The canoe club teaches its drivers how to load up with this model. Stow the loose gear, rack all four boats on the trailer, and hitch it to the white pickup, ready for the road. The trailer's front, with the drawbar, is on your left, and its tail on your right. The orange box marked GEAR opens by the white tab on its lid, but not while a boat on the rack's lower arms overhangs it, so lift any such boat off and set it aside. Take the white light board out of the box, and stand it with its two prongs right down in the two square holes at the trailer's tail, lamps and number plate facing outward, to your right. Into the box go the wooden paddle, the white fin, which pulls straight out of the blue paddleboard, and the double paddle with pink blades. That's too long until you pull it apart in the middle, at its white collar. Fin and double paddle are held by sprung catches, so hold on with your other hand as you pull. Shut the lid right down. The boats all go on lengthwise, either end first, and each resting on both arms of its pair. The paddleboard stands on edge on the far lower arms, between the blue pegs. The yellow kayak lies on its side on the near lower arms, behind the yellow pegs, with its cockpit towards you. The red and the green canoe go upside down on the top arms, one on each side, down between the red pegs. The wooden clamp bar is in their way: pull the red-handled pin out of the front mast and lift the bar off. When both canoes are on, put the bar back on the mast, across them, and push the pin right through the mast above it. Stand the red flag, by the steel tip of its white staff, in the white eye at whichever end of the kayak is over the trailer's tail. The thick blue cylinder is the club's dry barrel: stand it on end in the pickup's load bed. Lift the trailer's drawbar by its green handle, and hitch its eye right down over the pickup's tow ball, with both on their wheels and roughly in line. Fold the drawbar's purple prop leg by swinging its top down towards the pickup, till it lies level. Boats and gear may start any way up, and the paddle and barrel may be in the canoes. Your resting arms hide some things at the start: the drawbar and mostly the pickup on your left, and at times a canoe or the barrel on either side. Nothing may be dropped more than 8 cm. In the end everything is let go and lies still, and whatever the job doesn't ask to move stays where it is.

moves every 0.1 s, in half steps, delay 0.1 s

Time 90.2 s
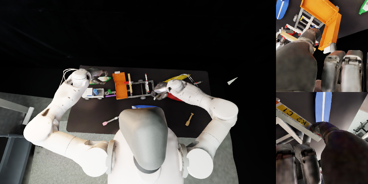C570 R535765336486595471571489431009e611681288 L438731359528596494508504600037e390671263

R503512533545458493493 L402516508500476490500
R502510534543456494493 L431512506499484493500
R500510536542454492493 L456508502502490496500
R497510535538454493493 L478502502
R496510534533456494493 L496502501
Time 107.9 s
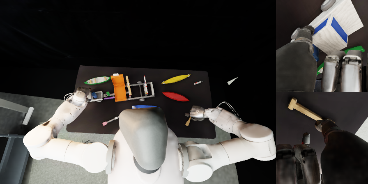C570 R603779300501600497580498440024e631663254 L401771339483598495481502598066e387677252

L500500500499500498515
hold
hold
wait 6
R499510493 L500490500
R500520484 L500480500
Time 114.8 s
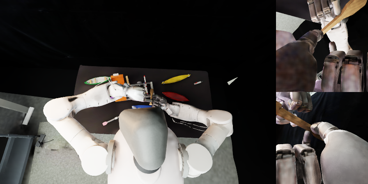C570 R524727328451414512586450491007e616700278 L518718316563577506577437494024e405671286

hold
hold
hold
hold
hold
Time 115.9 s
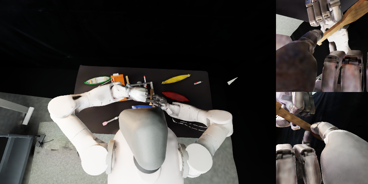C570 R524727328451414512586450491007e616700278 L521723317563577506578437495024e408672289

L508510501e513494510
Le507490505
L500500500500500500475
L499500498500500500475
L500498500500500500494
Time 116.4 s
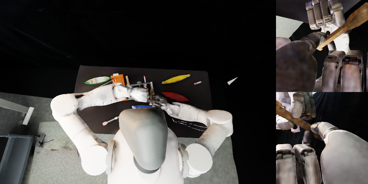C570 R524726328451414512586450491007e616700278 L523725317563578505578438495008e410672291

L500500500500500500494
L500500500500500500494
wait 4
R500500500500500500523
R500500500500500500523
R500500500500500500514
hold
hold
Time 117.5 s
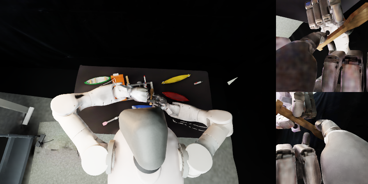C570 R524727328451414512586449491024e616700278 L523725317563578505578437495008e410672291

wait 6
R513512497
R526522495
R536530494502500499500
R542532495503500498500
R532516498510498490500e517510474 L487502506502498499494
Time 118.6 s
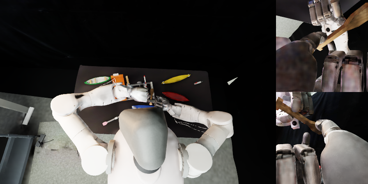C570 R530732327450414511586449491025e617701276 L523725317563578505578437495008e410672291

R521500504516498482500e520502474 L470502511504498499494
R523490513529500472500 L444506519509496498494
R525482516540500466500 L423508528514492499494
R532480518544500463500 L406510533518488501494
R535480518547498460500 L397510538520486502494
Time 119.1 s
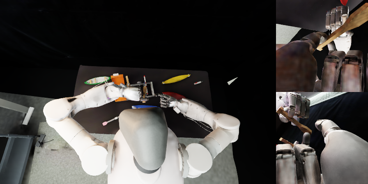C570 R537730329431429489572434477025e622697271 L509727322562577515578438493008e402672283

R537482522550498460500 L393516538517484509494
R539488520549498462500 L394522537514484514494
R540492522547498460500 L404530533508484517494
R543494525547496460500 L415538528502484519494
R544496527547496460500 L431558526493484521494
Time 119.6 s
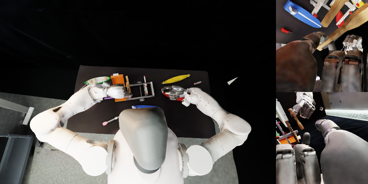C570 R547727334412472462546430446025e627689267 L482734331549580533586448497008e393673270

R545500525546498459500 L445572523486486521494
R549502530545496457500 L465590523483490526494
R552504533545496457500 L480604526481492530494
R553506535545498457500 L493596523482496529494
R555508538544498455500 L502586522485498530494e561490577
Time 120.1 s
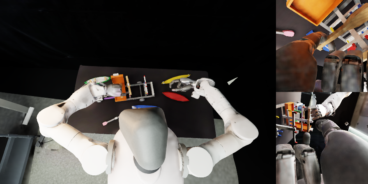C570 R560728342413528458522446419025e629684264 L470757338524594525595472513008e397674277

R558508541543496454500 L505560516487500523494e556482565
R562510543543496454500 L506534513491502515494
R567512546540498453500 L502518506498500507494
R568512548540498453500 L502504499
R564508546537496456500 Le514480512
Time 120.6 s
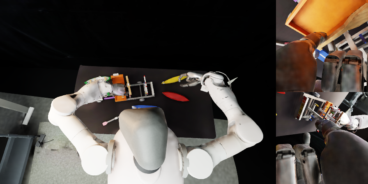C570 R577732354439576477507477403025e630680263 L471769342509598517598488515008e407673289

R562508543532496460500 Le518478514
R543506529522496473500
R528502519514498482500
R513500510507500492500
Le512488509
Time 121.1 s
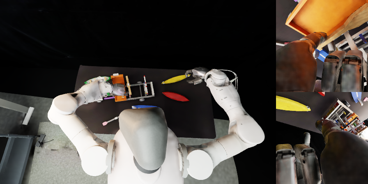C570 R590733362463593495506497400025e630678263 L470769342509598518598488515008e409671290

Le511490507
hold
hold
hold
hold
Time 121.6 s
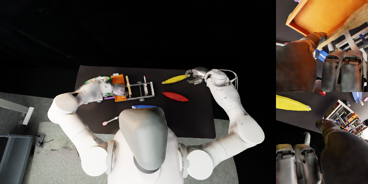C570 R590733362463593495506497400025e630678263 L470769342509598518598488515008e410670291

hold
hold
hold
L498506501498500501494
L497512502497500502494
L497516500
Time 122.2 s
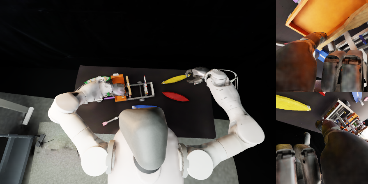C570 R590733362463593495506497400025e630678263 L470769342509598517598489515008e410669291

L499518498
L500510500500500500524e513494510
L500502500500500500524e511490507
L500498503500500500515
hold
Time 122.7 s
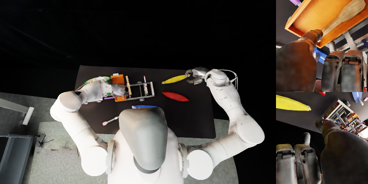C570 R590733362463593495506497400025e630678263 L470772342509598516598489515026e413670293

hold
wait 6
R485504491497498500500 L494486499
R472506484494496499500 L490470500
R450508468489492499500 L484458505502496499500
R427512456483490498500 L479454506502492499500
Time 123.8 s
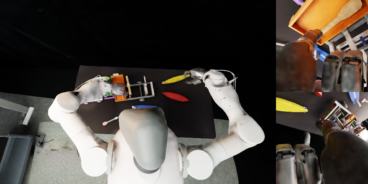C570 R585734359463593491508494401025e629678263 L469767342509598516598489516026e411667291

R414514448482488496500 L477468506499482493500e483476478
R407516443482486496500 L477480506496472485500e481488479
R405518440482486494500 L469482509492460481500
R405520437484484492500 L461480512491450476500
R406522439484482492500 L455478517489446476500
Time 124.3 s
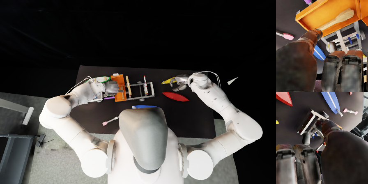C570 R560739345469591472519477405025e627678268 L462760344517597516588478541026e404664283

R408524438485482491500 L450474521487446477500
R408526438490480490500 L443468525487446477500
R406528439493478491500 L439464525485444478500
R407530441495478491500 L431458526480444480500
R407534443499478493500 L424454529478446482500
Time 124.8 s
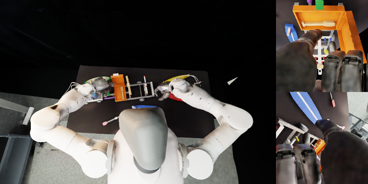C570 R535746328484589458534465413025e619678279 L447751351530594515549472582026e394666270

R407538446503480495500 L417450530474448487500
R408542448506480495500 L412448531470448491500
R407544453510482500500 L419450530469454494500
R404546456511484504500 L426454525472460497500
R404548459509488508500 L448466518479474499500
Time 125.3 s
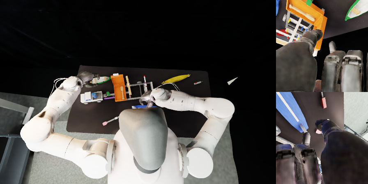C570 R509757314493592461548469418025e605683292 L424738359534594504502494600026e390666260

R402548463509490511500 L467478510486484498500
R400546467504494515500 L485490504493492501500
R397544469501498517500 L497498502
R395542473498504520500e426546515
R395538476493508523500e425548508
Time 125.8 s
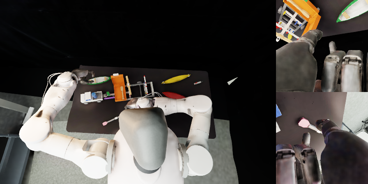C570 R482769305482592465556480419025e587696299 L418734361534594500492503600026e390664260

R405532483489508521500
R413528487488508520500
R437518491493506513500
R460512491495504509500
R480504498497504505500
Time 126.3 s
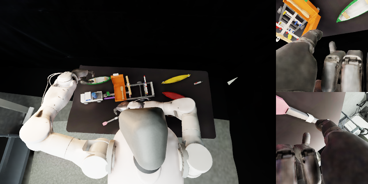C570 R460777302465584460553482417025e572707299 L418734361534594500492503600026e390664260

R496500498
hold
hold
hold
R502510499
R503522498
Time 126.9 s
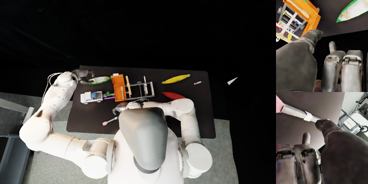C570 R458777302463583459552482417025e570709298 L418734361534594500492503600026e390664260

R506528495
R506530495
R505528496
R503524495
R502514496
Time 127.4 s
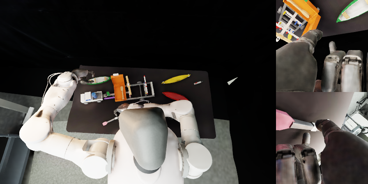C570 R460785301463583459552482416025e570712297 L418734361534594500492503600026e390664260

hold
R500500500500498500474
R500500500500498500474
R500500500502500499495
R500500500502500499495
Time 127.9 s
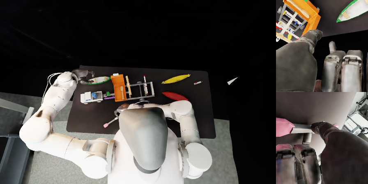C570 R460786300463584459552482417008e570712296 L418734361534594500492503600026e390664260

R500500500500500500495
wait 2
R500484510
R499468518
R499466521
R499468521
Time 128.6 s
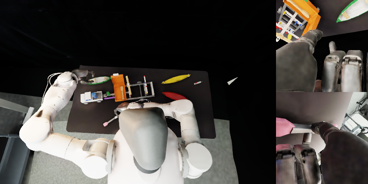C570 R460781303463584459552483417008e570710297 L418734361534594500492503600026e390664260

R500482513
R500496503
hold
hold
R509486495492504503495
R517472492488508507495
